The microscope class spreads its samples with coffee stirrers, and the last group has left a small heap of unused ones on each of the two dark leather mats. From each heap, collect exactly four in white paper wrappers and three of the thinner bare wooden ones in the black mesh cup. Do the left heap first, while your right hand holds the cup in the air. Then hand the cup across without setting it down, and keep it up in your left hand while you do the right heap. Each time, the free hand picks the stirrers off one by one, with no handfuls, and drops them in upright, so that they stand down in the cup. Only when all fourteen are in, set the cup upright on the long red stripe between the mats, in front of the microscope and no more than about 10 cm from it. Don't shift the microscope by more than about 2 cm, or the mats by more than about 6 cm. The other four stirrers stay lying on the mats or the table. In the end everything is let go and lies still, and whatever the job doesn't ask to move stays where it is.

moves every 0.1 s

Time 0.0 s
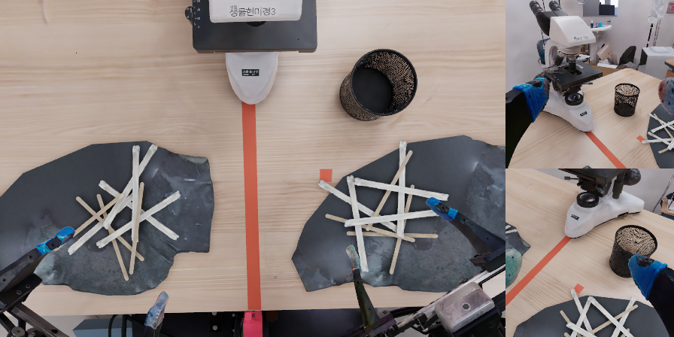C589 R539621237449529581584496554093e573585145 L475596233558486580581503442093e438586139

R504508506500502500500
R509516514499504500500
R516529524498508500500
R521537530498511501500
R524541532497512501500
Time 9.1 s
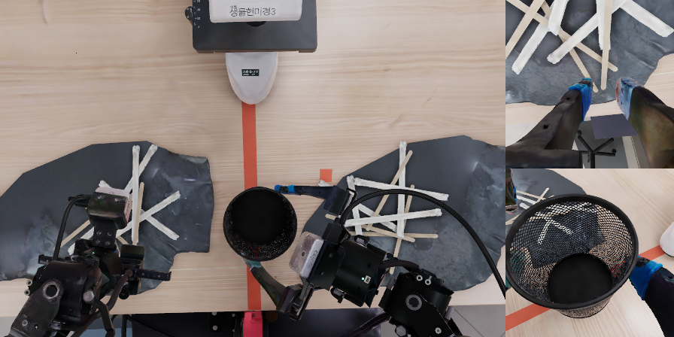C589 R504643234417540538542501591087e573598172 L457663219501600499599499486020e431597174

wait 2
L501504500
L501507500
L501509499
L502509499
L502509499
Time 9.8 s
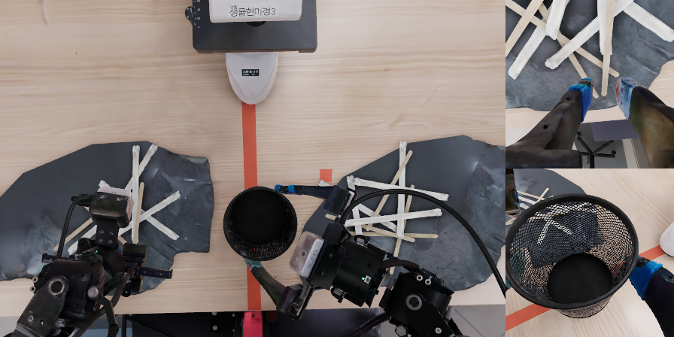C589 R504643234417540538542501591087e573598173 L457666219501600499599499486020e432598175

L501507500e499499505
L501505499e498498506
L499503499
L497502499
hold
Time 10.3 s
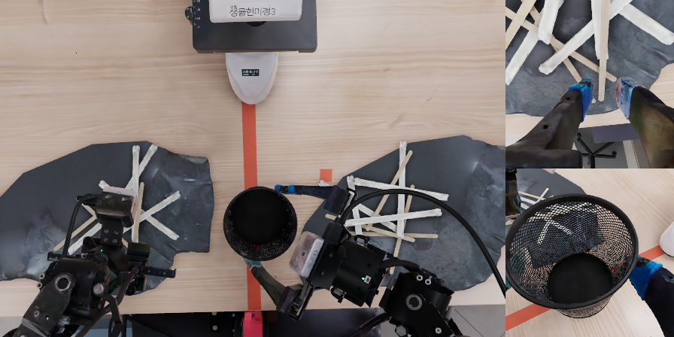C589 R504643234417540538542501591087e573598173 L458668219502600499599498486020e432598176

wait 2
L498503500499500501500
L498505500
L499506500
L501507500
L502508500
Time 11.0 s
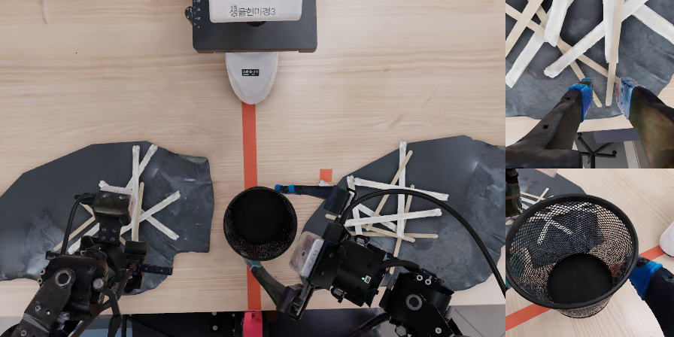C589 R504643234417540538542501591087e573598173 L456670219500600499599500486020e432598176

L503508500
L502505499
L502502500
L502501500
L502501500
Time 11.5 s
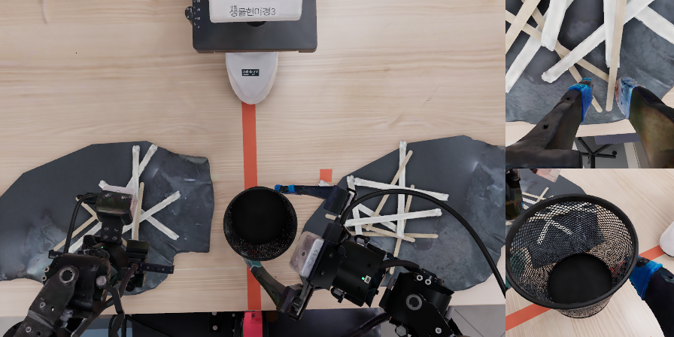C589 R504643234417540538542501591087e573598173 L457672219500600498599500486020e433599176

L502501500
L502500500
hold
hold
L501502500
L501503500
L500502500
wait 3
L499502500
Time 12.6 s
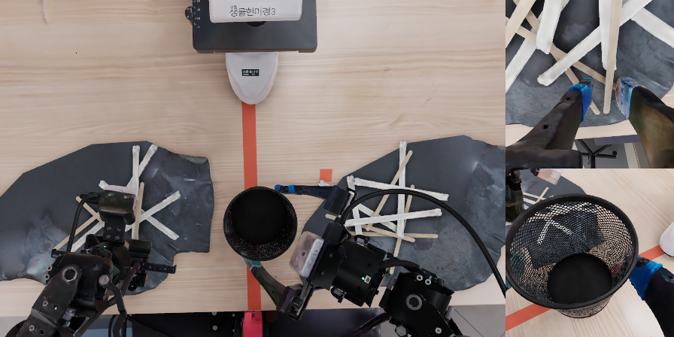C589 R504643234417540538542501591087e573598173 L457672219501600498599499486020e433599176

L500504500
L500503500
L500503499
L499503499
L499502499
L499502499
L499502499
L499502500
L499502500
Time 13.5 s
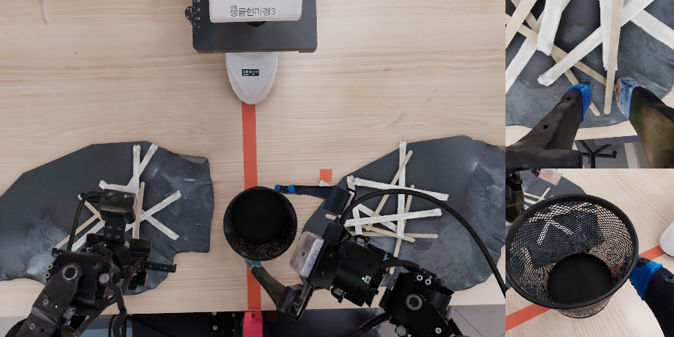C589 R504643234417540538542501591087e573598173 L457672219501600498599499486020e434599177

L499502500500500501480
L499502500500500501480
L497502498500500501489
L497504497
L497504497
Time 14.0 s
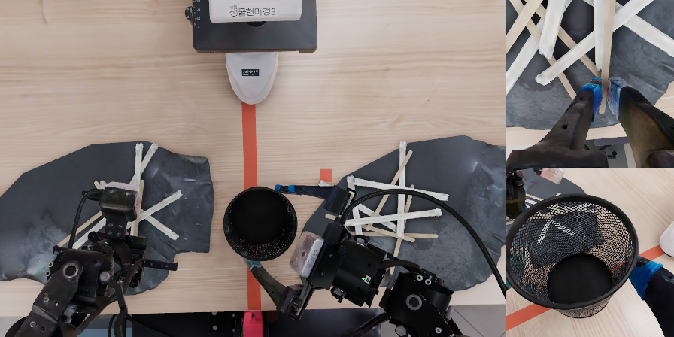C589 R504643234417540538542501591087e573598173 L458672220501600499599499486005e434599177

L497504497
L497497498502501500496
L497491498504502499496
L501484498507503497496
L503479500510504495496
L505478499511504494496
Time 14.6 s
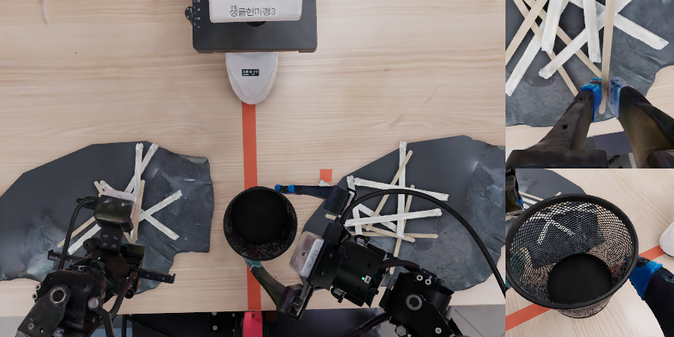C589 R504643234417540538542501591087e573598173 L459666221506599511598496480005e430596173

L506479499510504495496
L508481499509504495496
L508482500508504495496
L504490499504503497496
L500496498
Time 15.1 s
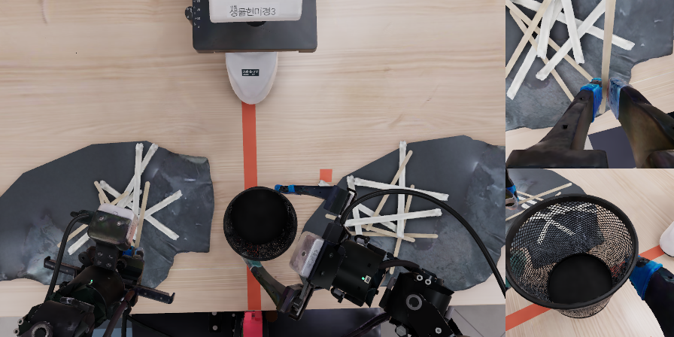C589 R504643234417540538542501591087e573598173 L462659222514596523596492474005e426592168

L499499498
L498500498
L499499499
hold
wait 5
L503490501506502497507
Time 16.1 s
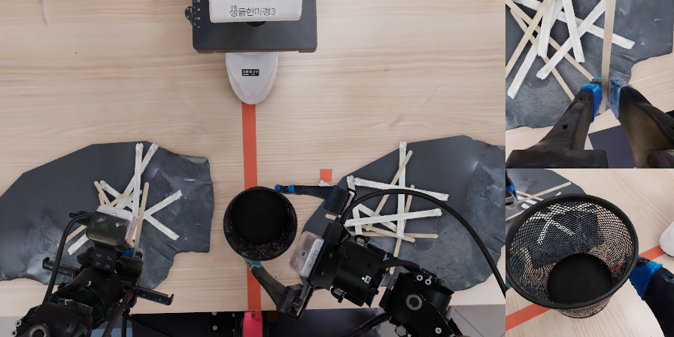C589 R504643234417540538542501591087e573598173 L462658222515596524596492473005e425591167

L506481502512504494500
L516470504518507492500
L524463506521509490500
L533460507522510489500
L534461508521509490500
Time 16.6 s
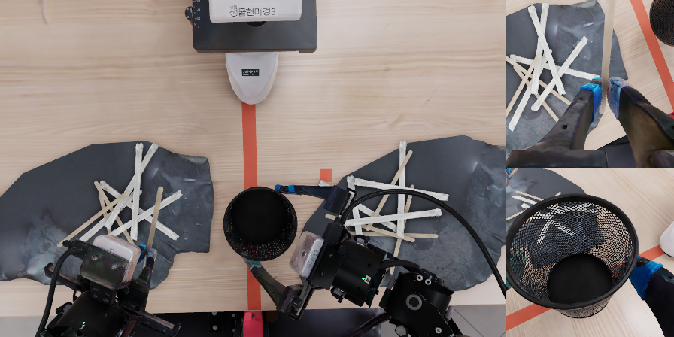C589 R504643234417540538542501591087e573598173 L473642227532580551591490459005e422585161

L538462507520509489500
L539463508520509489500
L542467507520510488500
L544469506521510487500
L542477505521510487500
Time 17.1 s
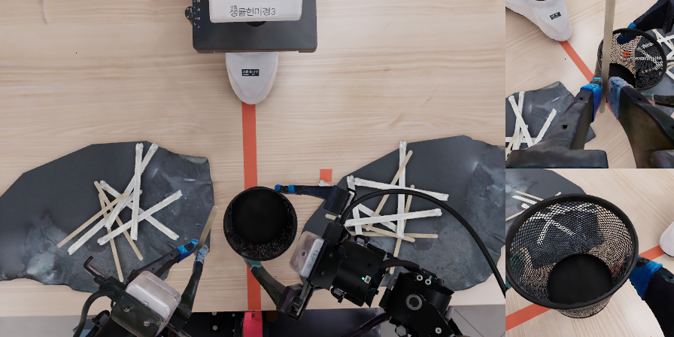C589 R504643234417540538542501591087e573598173 L492624232554548569581494441005e425588159

L539484506520510488500
L532498504517509490500
L528504504516508490500
L518513501510505493500
L511517500506503496500
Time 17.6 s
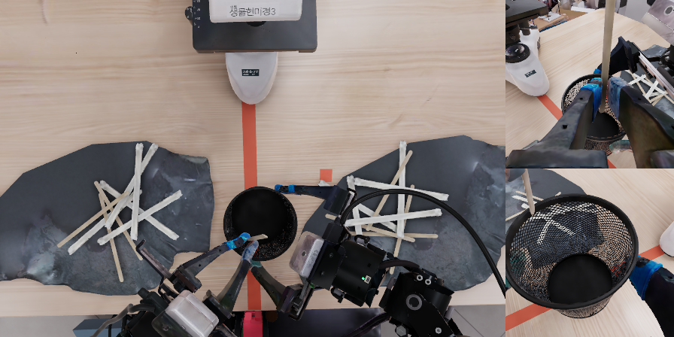C589 R504643234417540538542501591087e573598173 L505624234568519571572500431005e432596160

L506514500503502499514
L504509500501501500512
L502503501501500499507
L502501500
L502500500
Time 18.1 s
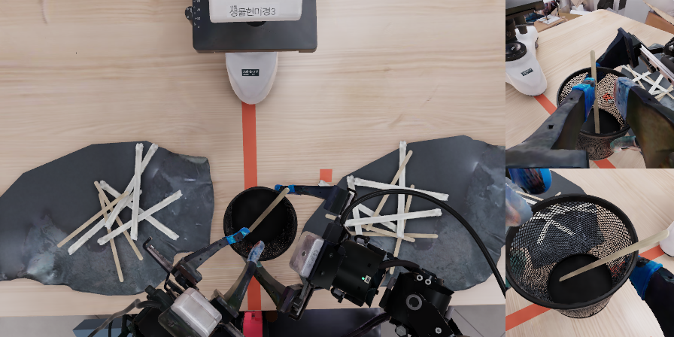C589 R504643234417540538542501591087e573598173 L505627234569518571572500430016e434597160

L502500500
L502500500
L502500500
hold
hold
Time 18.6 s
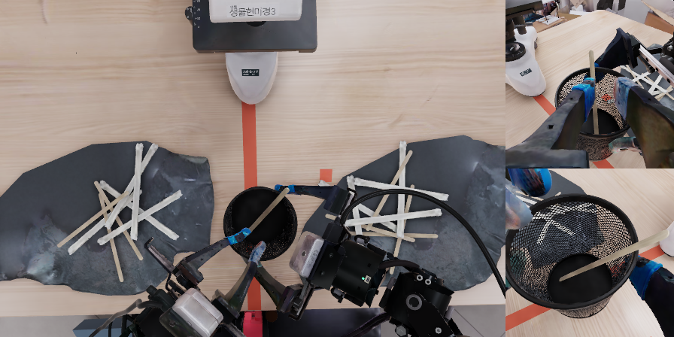C589 R504643234417540538542501591087e573598173 L506627234569517570572500430016e433597160

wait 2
L496498500494497503507
L492496501488494506507
L478496508480490509500
L466503513474486512500
L458508520474485514500
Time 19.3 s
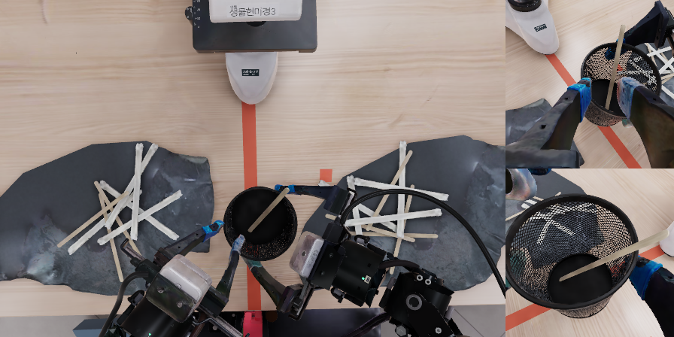C589 R504643234417540538542501591087e573598173 L496630236554551568582489443022e431596162

L458511525475486513500
L456517530476486513500
L456521531477486513500
L457528531477485513500
L460531531477485513500
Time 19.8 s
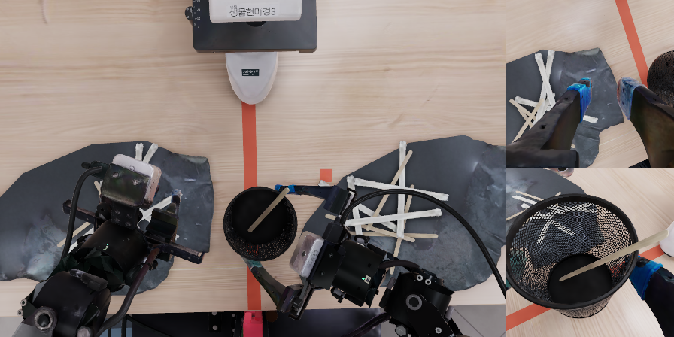C589 R504643234417540538542501591087e573598173 L475643246524586545595489469022e433598177

L463537529477486512500
L466541526476487512500
L472541520480489510500
L478538517484491508500
L487532509490495504500
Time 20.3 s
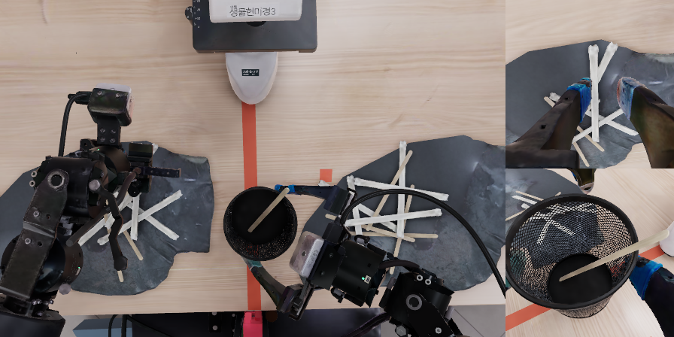C589 R504643234417540538542501591087e573598173 L461662256504599516599498490022e442599196

L493525505495497502500
L497514501497499501500
L499505499
hold
hold
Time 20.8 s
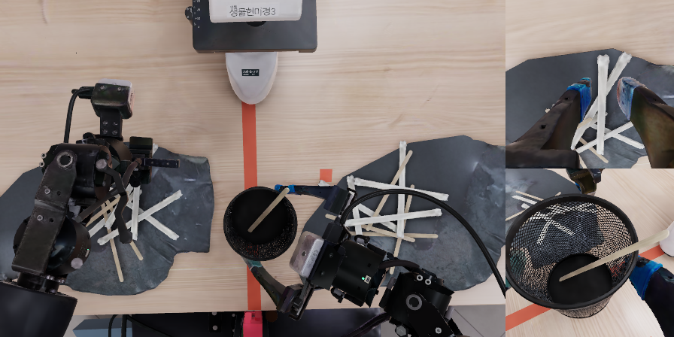C589 R504643234417540538542501591087e573598173 L459667256502599513600499491022e446598200

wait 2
L500503499
L500506498
L500509497
L500508497500499501500
L500508497
L500508498
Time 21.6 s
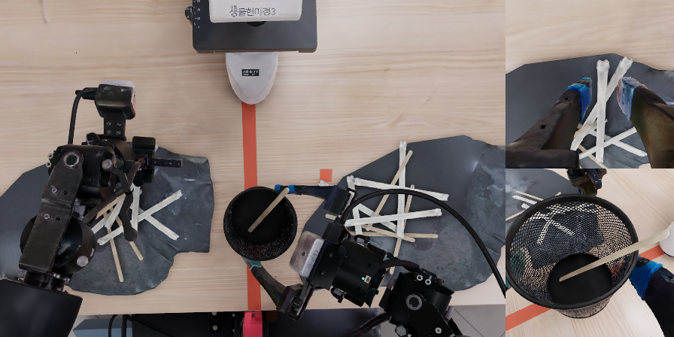C589 R504643234417540538542501591087e573598173 L460669257502599514600500492022e447599200

L499507497
L499504497
L500502498
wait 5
L499503498500501499500
L499505498
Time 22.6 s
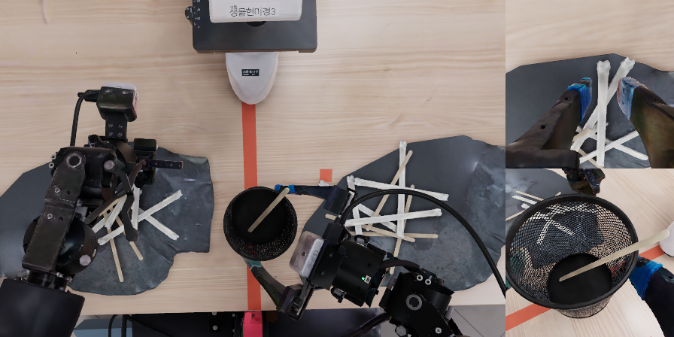C589 R504643234417540538542501591087e573598173 L460671256502599514600499491022e448599200

L498507498
L498507499
L500504500499500500478
L501503500499499500478
L497503500500499501489
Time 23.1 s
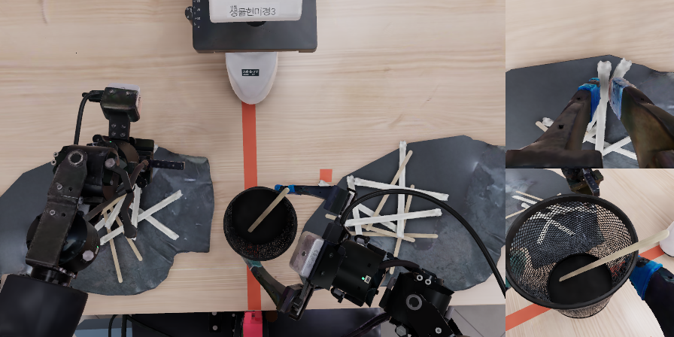C589 R504643234417540538542501591087e573598173 L461672256504599513599497490008e448599201

L495503499500499502493
L495502499501499502493
L495502499501499502493
L495496499502500500493
L497489499504501499493
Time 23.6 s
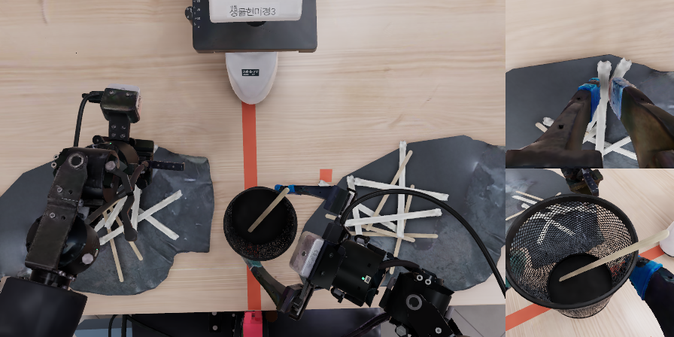C589 R504643234417540538542501591087e573598173 L460671256504599515599498489008e447599199

L498478499507502497493
L502470500510503495493
L502470499510503495493
L502473497509503495493
L501485497505502497493
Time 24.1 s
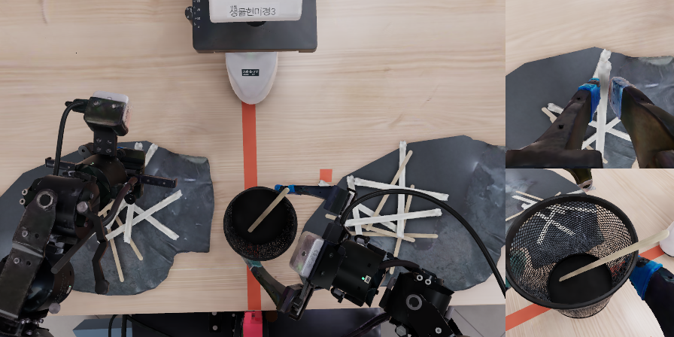C589 R504643234417540538542501591087e573598173 L462660256512595528598493483008e439599191

L498494499
L498499500
L498498501
L498498501
L498498501
L499498501
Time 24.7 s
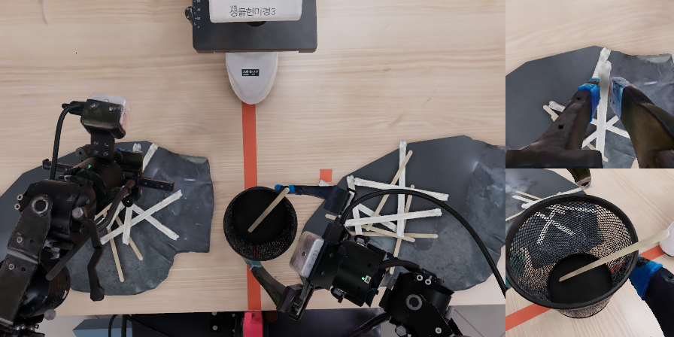C589 R504643234417540538542501591087e573598173 L462659255512595529598493482008e438599190

hold
hold
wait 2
L501491500504502498507
L502482500509505496500
L505470498514508495500
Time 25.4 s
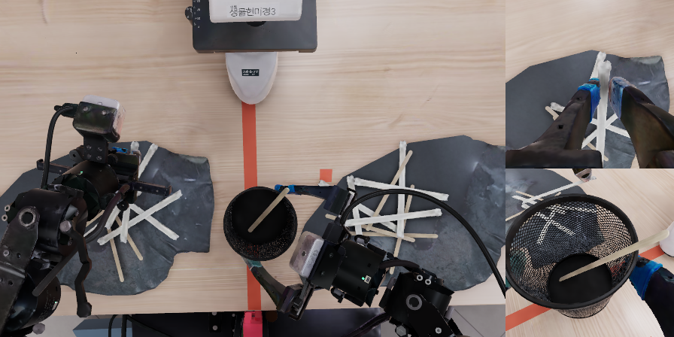C589 R504643234417540538542501591087e573598173 L462654256517592536597491478008e435598187

L509463496516510494500
L514458496518510493500
L515458495518510493500
L519458493517510492500
L520458493517509492500
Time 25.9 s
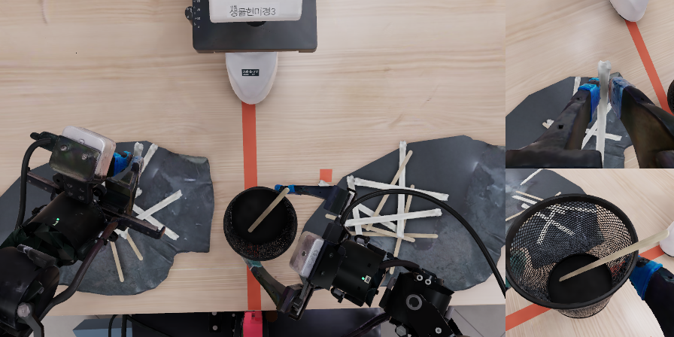C589 R504643234417540538542501591087e573598173 L470633255534574558591489460008e428594176

L522459493517508491500
L524460492516508491500
L526462491516508490500
L528462491516508489500
L529465489516507489500
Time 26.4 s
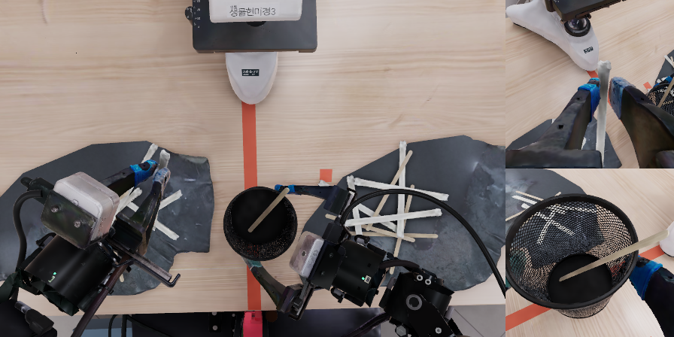C589 R504643234417540538542501591087e573598173 L482613253552547571584489446008e427593169

L531465488516507489500
L534468486515507489500
L537470485515507488500
L541480480515507488500e520515487
L543488476515508488500e524516484
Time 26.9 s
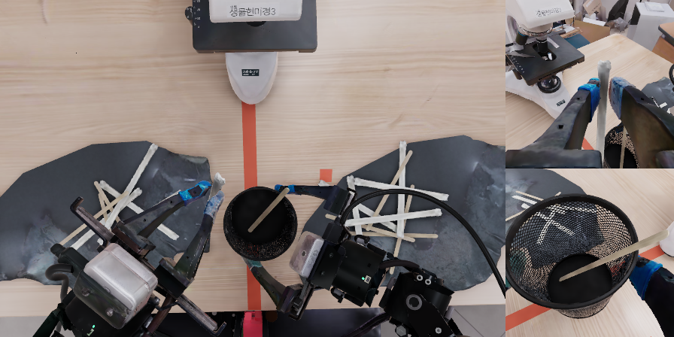C589 R504643234417540538542501591087e573598173 L498598247565515574576495435008e431596165

L537511473509507491500
L528530474505504494500
L516541479501502498500
L509540484
L503532491
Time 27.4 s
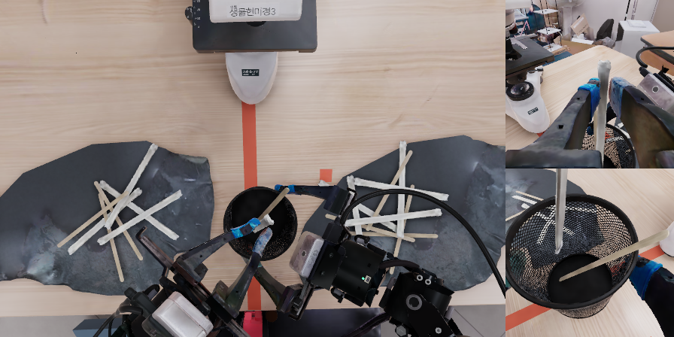C589 R504643234417540538542501591087e573598173 L508610239569504572572496431008e438599158

L502525493
L502515495499501499514
L502510496499502499512
L503505497500501500508
L502503498
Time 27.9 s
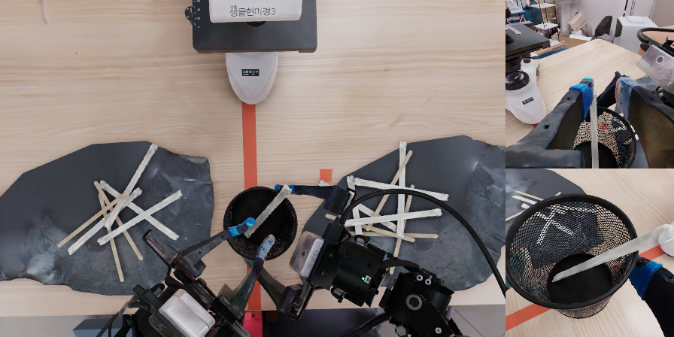C589 R504643234417540538542501591087e573598173 L508615238570504572572496431020e438599158

L503501498
L502501498
L502501498
L502501498
L502501499
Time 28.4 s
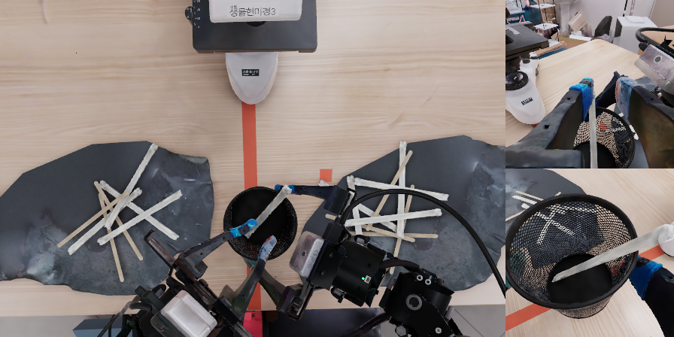C589 R504643234417540538542501591087e573598173 L508616237570504572572496430020e438599158

hold
hold
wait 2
L497500499495502506500
L493500498491503512500
L482504500487505521500
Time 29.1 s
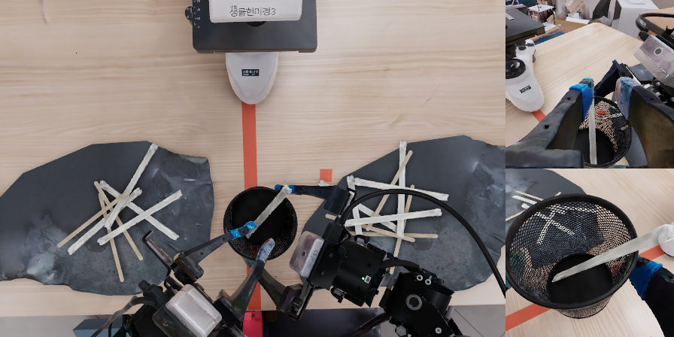C589 R504643234417540538542501591087e573598173 L507618236570521568570496429020e436598159

L473513502482506527500
L466520506482507530500
L464522509484507529500
L462529509484506529500
L462532510484506529500
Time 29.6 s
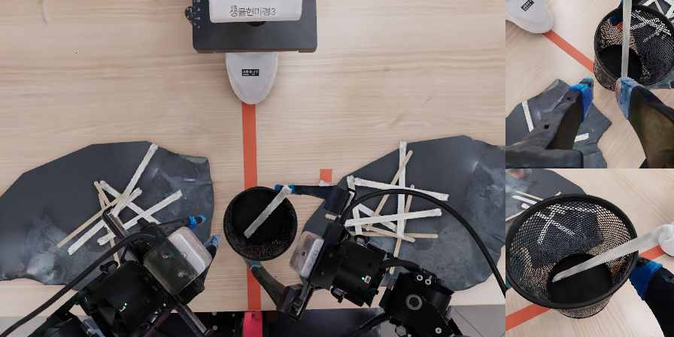C589 R504643234417540538542501591087e573598173 L490633235553573543562501422020e429595170

L463537509482506529500
L465538509482506528500
L468541509482506527500
L468543509482506526500
L473542508485505522500
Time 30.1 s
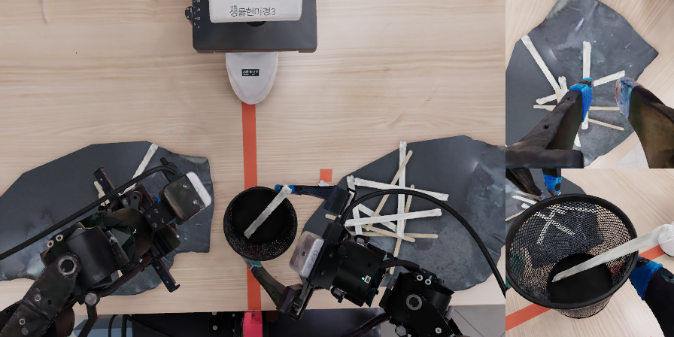C589 R504643234417540538542501591087e573598173 L472654237515599509553500415020e434597187

L477539507488503518500
L486532504492502511500
L492525503496501506500e508498514
L497513503e502497509
L498503503
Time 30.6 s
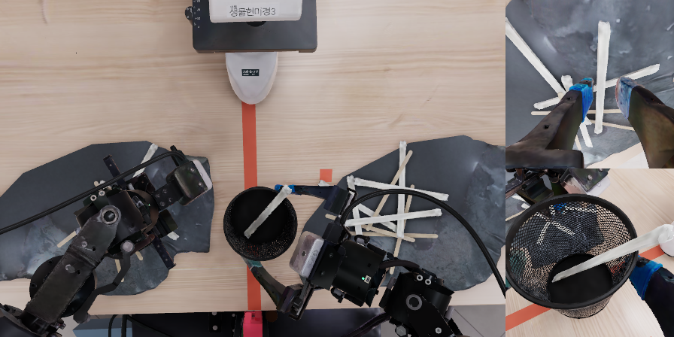C589 R504643234417540538542501591087e573598173 L466667237500600498551498414020e439598194

L500498504
L501498503
L501498502
L500498502
L500499502
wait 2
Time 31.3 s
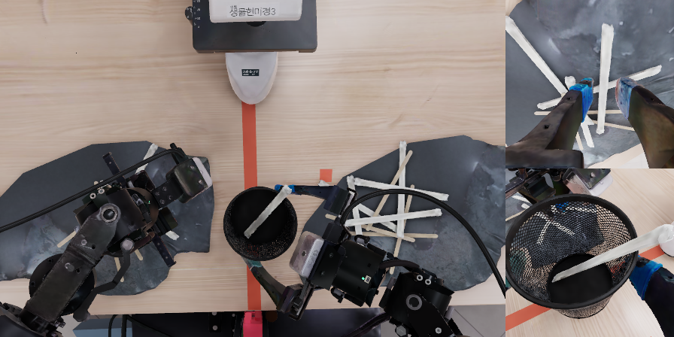C589 R504643234417540538542501591087e573598173 L466667238500600499551499414020e439598194

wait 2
L503504501500501500500
L505509501500502500500
L504513500
L501515499
L500512499
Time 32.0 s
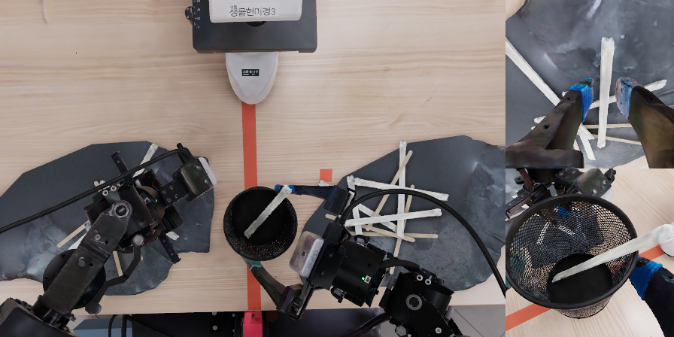C589 R504643234417540538542501591087e573598173 L467672238500600499550499413020e441599195

L500508499
L501504500500500500481
L501502499500500500481
L500502499500500500492e498498502
L499502499500500501493
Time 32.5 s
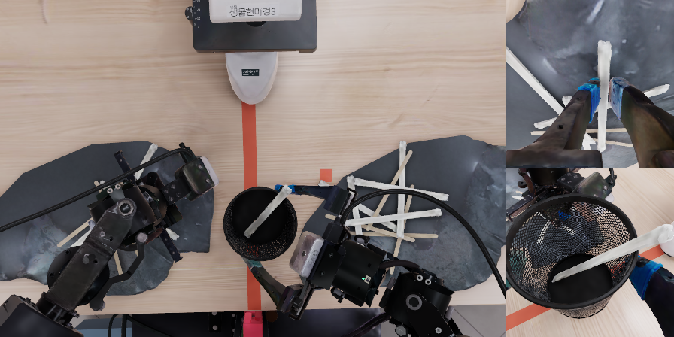C589 R504643234417540538542501591087e573598173 L468672239500600499549499413008e442599196

L500502498500500500493
L500502498500500500493
L500495499501499498493
L500489500503499496493
L500480499505498493493
